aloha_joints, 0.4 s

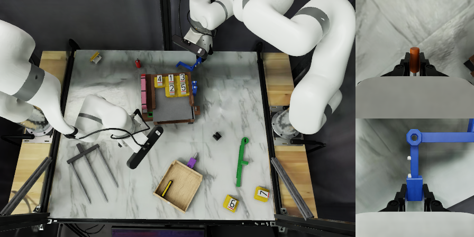R joints -43 27 -70 5 56 -99, 324 -168 42, -19 -11 -98, 60 77 -20, 22. L joints -11 6 -41 4 36 24, -75 125 50, 0 0 -100, 79 -62 0, 15. Camera -317 -66 991, 33 1 -94, 1 -100 0
[-0.193, 0.109, -0.724, 0.066, 0.623, 0.415, 0.16, -0.751, 0.479, -1.221, 0.091, 0.978, -1.730, 0.24]

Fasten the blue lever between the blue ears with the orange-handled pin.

[-0.193, 0.109, -0.724, 0.066, 0.623, 0.415, 0.00, -0.828, 0.396, -1.115, 0.213, 1.293, -1.607, 0.00]
